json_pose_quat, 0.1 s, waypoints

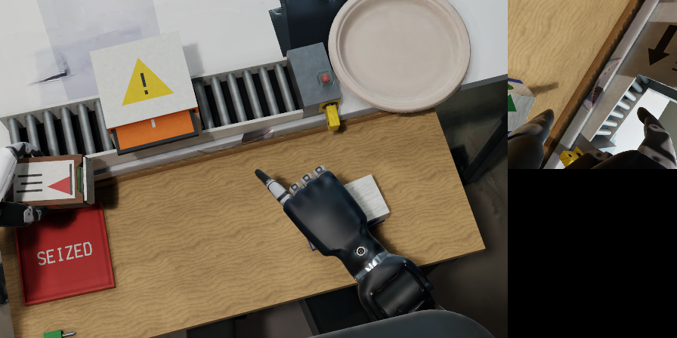R 426 -11 75, 60 36 -71, 47 56 68, 75, tips -20 67 178, -19 157 186, -23 86 125, -40 84 125, -57 84 117. L 479 297 124, 11 -59 -80, 98 -9 20, 63, tips 21 83 170, 21 164 175, 26 105 118, 46 107 114, 62 108 107. Camera 123 74 1121, 31 -5 -95, -17 -99 0
{"right": {"position": [0.426, -0.011, 0.075], "rotation": [0.224, 0.354, 0.855, 0.306], "gripper": 0.075, "thumb": [-0.020, 0.067, 0.178], "index": [-0.019, 0.157, 0.186], "middle": [-0.023, 0.086, 0.125], "ring": [-0.040, 0.084, 0.125], "little": [-0.057, 0.084, 0.117]}, "left": {"position": [0.479, 0.297, 0.124], "rotation": [0.274, 0.720, 0.618, -0.156], "gripper": 0.063, "thumb": [0.021, 0.083, 0.170], "index": [0.021, 0.164, 0.175], "middle": [0.026, 0.105, 0.118], "ring": [0.046, 0.107, 0.114], "little": [0.062, 0.108, 0.107]}}

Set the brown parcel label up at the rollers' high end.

{"right": {"position": [0.458, -0.011, 0.090], "rotation": [0.159, 0.414, 0.846, 0.298], "gripper": 0.083, "thumb": [-0.020, 0.066, 0.178], "index": [-0.019, 0.158, 0.185]}, "left": {"position": [0.535, 0.303, 0.134], "rotation": [0.218, 0.687, 0.680, -0.138], "gripper": 0.018}}
